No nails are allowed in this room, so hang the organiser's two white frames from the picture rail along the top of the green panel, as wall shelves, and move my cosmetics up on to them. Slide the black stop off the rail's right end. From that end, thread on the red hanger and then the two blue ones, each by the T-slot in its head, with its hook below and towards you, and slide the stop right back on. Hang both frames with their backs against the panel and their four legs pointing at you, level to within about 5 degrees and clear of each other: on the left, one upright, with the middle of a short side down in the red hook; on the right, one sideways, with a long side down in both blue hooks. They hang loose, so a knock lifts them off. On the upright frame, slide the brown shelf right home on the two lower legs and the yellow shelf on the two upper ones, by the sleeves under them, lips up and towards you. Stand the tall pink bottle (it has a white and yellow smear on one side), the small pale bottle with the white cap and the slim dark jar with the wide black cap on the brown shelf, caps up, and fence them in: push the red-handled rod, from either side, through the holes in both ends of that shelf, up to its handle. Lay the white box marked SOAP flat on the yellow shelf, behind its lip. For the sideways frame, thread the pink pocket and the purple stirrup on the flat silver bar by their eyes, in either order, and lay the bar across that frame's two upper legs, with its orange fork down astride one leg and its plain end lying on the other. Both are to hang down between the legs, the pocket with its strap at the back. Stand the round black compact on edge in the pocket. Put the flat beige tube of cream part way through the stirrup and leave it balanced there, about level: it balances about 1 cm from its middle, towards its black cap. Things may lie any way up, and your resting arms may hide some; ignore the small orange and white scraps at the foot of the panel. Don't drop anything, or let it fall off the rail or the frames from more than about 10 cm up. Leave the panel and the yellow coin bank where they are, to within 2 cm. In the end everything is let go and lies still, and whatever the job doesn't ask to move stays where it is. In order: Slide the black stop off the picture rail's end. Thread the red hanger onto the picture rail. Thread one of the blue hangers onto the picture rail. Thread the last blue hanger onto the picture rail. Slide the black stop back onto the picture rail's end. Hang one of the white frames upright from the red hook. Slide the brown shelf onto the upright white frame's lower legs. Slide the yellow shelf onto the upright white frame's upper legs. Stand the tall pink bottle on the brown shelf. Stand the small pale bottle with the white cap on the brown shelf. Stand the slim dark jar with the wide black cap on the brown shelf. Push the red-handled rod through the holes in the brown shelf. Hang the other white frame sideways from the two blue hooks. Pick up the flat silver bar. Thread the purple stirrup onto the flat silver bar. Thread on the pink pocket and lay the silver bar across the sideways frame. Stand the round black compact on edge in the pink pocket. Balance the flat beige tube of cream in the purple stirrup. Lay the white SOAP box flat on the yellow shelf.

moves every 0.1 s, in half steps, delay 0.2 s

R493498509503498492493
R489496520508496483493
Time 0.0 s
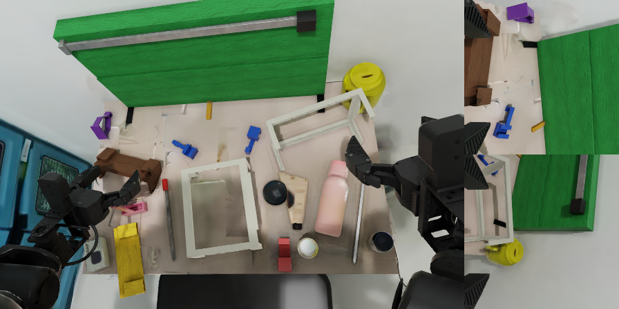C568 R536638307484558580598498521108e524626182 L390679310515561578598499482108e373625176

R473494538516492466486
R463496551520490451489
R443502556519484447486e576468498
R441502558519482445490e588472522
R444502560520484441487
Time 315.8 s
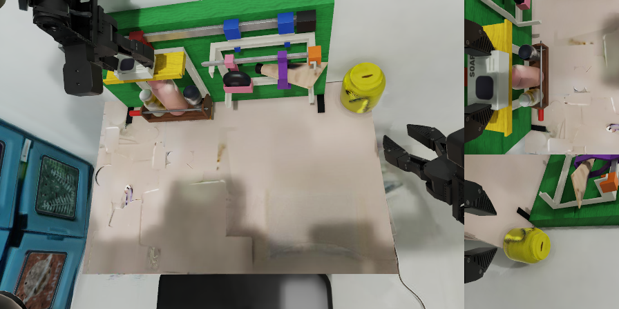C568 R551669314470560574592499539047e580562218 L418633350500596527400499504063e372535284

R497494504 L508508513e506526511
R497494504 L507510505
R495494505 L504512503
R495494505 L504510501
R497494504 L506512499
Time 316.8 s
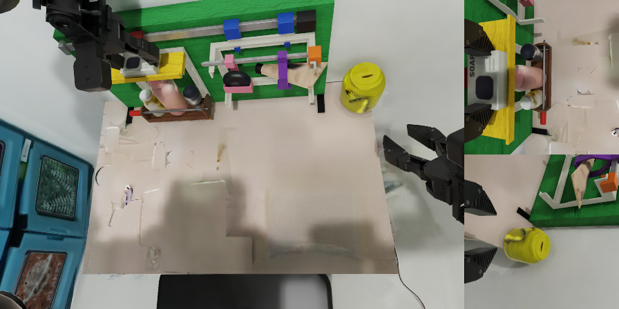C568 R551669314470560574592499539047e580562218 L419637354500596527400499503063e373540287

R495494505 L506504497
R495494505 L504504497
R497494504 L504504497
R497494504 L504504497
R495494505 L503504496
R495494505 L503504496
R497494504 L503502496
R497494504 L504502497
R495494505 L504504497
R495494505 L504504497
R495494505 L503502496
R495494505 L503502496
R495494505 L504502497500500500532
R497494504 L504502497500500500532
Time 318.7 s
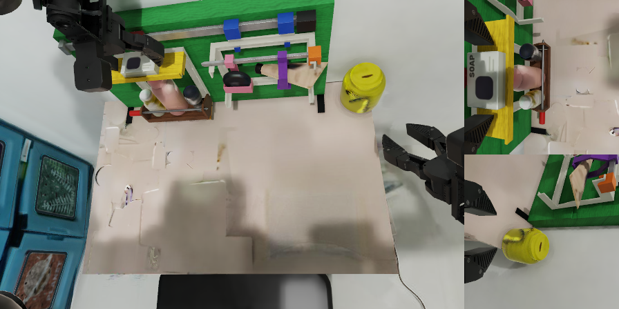C568 R550669314469560574592499538047e580562218 L419636353500597526400499502094e371541287

L489478463484484472500e433510483
L478496457477476461500e412530478
L481510448472470453500
L473520451472466453500
L470522456472466453500
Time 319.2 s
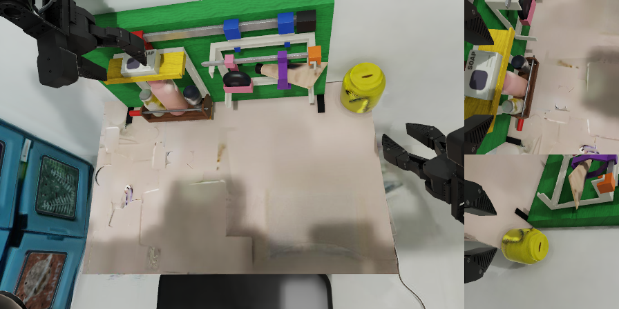C568 R550669315469559574592499538047e580562218 L416631344520597513403522486094e357543282

L466526460474462453500
L463528465474460455500
L461530467474458459500
L461532469474456459500
L460534471477454461500e438558430
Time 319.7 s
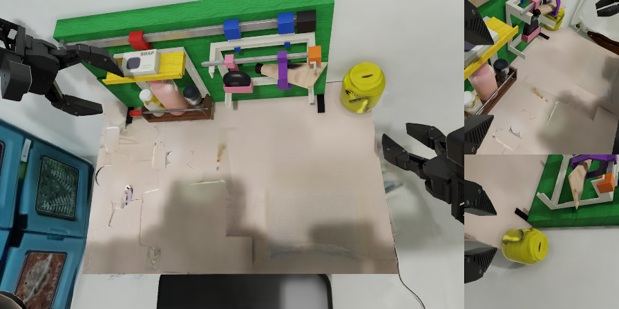C568 R550669315469559574592499538047e580562218 L408636335557582505431551448094e336555271

L458538473477452463500e444556427
L463532477477450463500
L459534477477448467500
L457538478478448471500
L457540478478448471500
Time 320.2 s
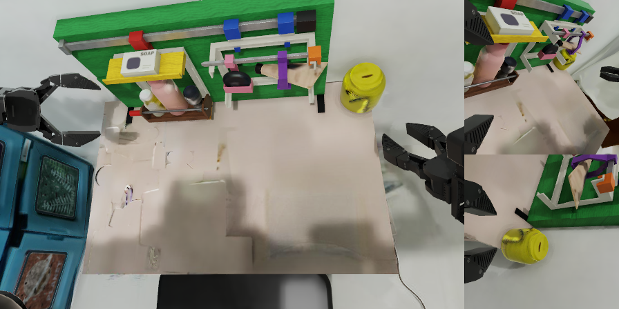C568 R550669315469559574592499538047e580562218 L397643329577560522482553417094e322567253

L457540478476446473500
L454542476474444475500
L459538477477444477500
L460538475475444479500
L460538473475444481500
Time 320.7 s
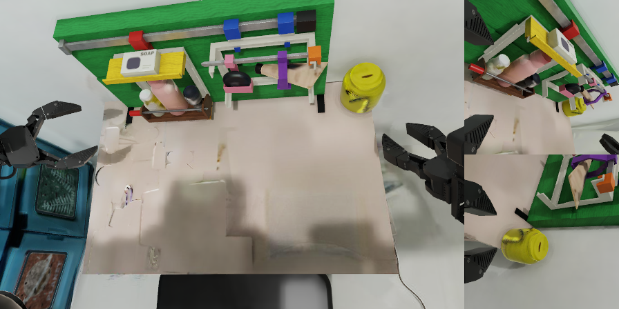C568 R550669315469559574592499538047e580562218 L384653326570547554544531416094e315572234

L462536475476444483500
L464532473474448485500
L468528472474450485500
L479520481483464490500
L492514483489478493500e499492494
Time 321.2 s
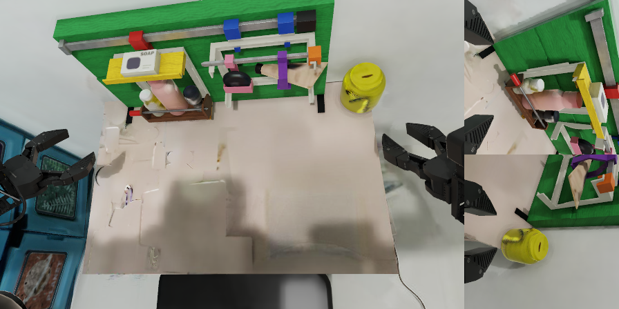C568 R550669315469559574592499538047e580562218 L373661321546552571581508442094e313572221

L495506493494488497500
L501500496
hold
hold
hold
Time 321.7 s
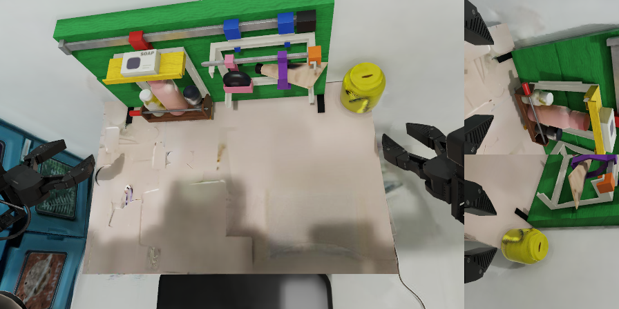C568 R550669315469559574592499538047e580562218 L370664318538556574589501454094e313571218

hold
hold
hold
hold
hold
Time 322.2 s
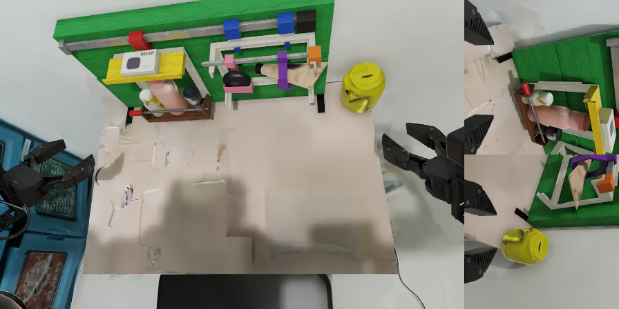C568 R550669315469559574592499538047e580562218 L370664318538556574589501454094e313571218

hold
hold
hold
hold
hold
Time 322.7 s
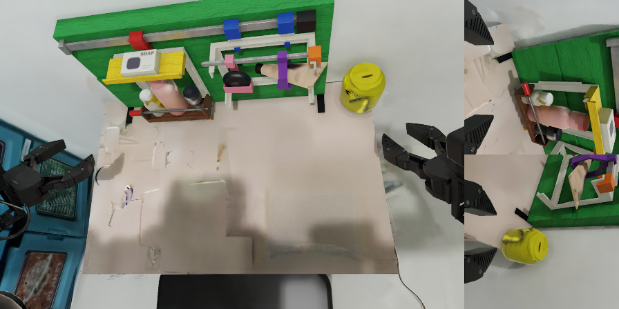C568 R550669315469559574592499538047e580562218 L370664318538556574589500454094e313571218

hold
hold
hold
hold
hold
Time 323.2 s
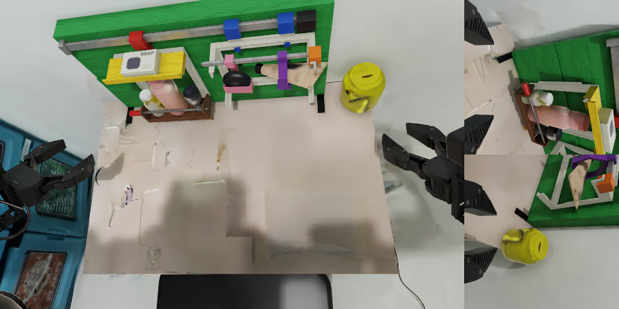C568 R550669315469559574592499538047e580562218 L370664318538556574589500454094e313571218

done
